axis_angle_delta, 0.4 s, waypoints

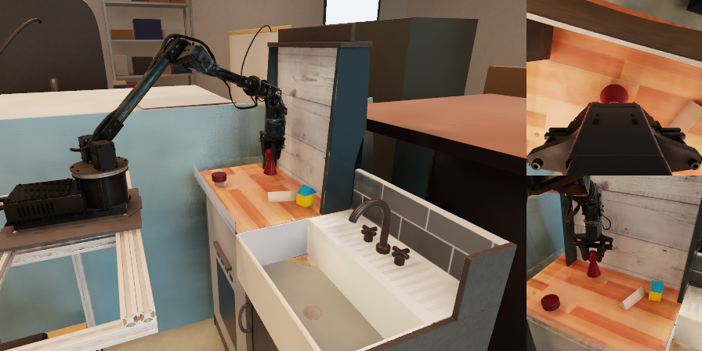R 409 172 79, -2 0 -100, 30 -95 0, 30. Camera 65 -680 362, 33 88 -35, 94 -35 0

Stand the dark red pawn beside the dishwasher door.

position: -2.5 -1.0 1.3; rotation: 0.16 -0.96 0.24 1.0; gripper: 0.0
